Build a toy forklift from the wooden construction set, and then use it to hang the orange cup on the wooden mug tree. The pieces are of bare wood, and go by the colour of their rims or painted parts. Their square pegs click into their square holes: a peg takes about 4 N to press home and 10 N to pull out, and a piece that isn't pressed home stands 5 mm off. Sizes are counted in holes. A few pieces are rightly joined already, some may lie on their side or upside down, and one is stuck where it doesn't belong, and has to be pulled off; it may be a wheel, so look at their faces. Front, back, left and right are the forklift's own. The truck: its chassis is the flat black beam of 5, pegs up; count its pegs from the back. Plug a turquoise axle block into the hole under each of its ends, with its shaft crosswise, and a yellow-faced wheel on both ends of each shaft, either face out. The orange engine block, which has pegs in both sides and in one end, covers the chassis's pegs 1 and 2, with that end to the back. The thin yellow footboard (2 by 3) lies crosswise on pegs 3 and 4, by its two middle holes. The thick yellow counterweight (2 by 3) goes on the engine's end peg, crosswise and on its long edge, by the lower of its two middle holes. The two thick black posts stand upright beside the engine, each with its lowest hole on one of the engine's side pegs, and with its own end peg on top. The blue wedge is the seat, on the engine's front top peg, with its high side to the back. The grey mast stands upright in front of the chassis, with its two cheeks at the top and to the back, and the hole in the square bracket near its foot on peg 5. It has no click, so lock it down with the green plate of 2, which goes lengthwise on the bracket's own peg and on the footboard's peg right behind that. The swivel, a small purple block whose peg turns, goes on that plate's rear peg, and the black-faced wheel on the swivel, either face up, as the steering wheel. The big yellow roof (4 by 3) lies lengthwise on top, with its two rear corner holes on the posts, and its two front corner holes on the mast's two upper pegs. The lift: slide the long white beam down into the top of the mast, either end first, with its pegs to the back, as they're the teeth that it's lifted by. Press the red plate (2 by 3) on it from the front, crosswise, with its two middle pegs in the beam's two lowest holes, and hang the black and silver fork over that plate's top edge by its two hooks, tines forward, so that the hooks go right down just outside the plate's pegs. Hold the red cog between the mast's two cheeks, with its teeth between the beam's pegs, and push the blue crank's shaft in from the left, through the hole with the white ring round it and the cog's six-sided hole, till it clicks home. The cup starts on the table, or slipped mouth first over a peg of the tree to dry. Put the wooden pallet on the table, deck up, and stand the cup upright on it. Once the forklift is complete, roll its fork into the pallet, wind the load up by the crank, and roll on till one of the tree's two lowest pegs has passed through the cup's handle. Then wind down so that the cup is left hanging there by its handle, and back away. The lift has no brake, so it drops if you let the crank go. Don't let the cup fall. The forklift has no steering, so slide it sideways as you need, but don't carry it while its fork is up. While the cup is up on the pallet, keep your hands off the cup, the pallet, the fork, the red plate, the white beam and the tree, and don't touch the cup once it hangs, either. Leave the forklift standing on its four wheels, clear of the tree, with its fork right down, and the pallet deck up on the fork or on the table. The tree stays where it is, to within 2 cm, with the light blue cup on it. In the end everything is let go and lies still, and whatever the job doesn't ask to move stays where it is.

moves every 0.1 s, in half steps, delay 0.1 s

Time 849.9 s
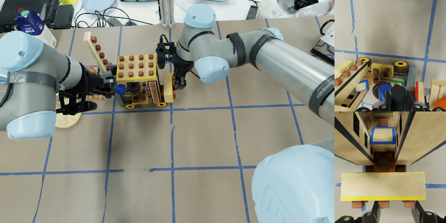C565 R500672358477597500499500600046 L448643333524594525403525498021

R496496508500494500490 L502496500
R498502506500496502490 L506496502500496502490
R500506504500496506490 L510496502500498504490
R494506502 L504498500
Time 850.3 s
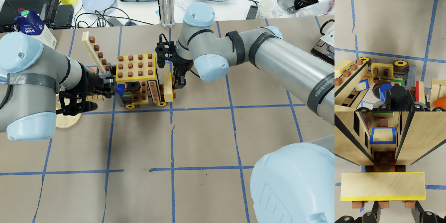C565 R500672359477597499497500600046 L448643333523594526403525496021

R486504502 L494498500
R476502500 L482498500
R470502500 L474500500
R472500500 L474500500
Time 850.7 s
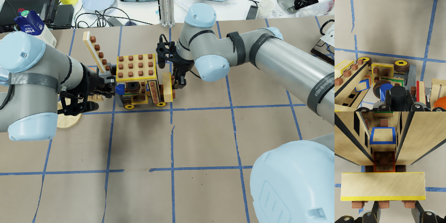C565 R499673359475597499496500600046 L447643333522594526403524496021

R470500498 L474500500
R470500498 L474500498
R470500498 L474500498
R474500498 L478500498
